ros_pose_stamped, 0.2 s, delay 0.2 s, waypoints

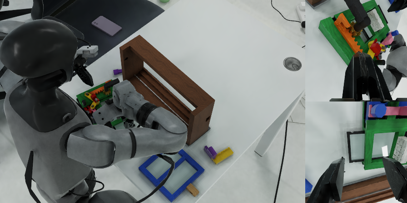R 196 -3 59, 5 16 -99, 28 95 16, 55. L 215 169 58, 2 -78 -63, -71 -46 54, 0. Camera -168 -475 1054, 40 38 -84, 69 -72 0
right_pose: {position: {x: 0.1963, y: -0.0035, z: 0.0585}, orientation: {x: 0.141, y: 0.987, z: 0.081, w: 0.011}}
right_gripper: {position: 0.0545}
left_pose: {position: {x: 0.2150, y: 0.1690, z: 0.0582}, orientation: {x: 0.835, y: -0.341, z: 0.172, w: 0.395}}
left_gripper: {position: 0.0000}

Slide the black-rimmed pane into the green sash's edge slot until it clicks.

right_pose: {position: {x: 0.1949, y: -0.0020, z: 0.0329}, orientation: {x: 0.144, y: 0.986, z: 0.080, w: 0.008}}
right_gripper: {position: 0.0539}
left_pose: {position: {x: 0.2150, y: 0.1695, z: 0.0580}, orientation: {x: 0.832, y: -0.343, z: 0.175, w: 0.399}}
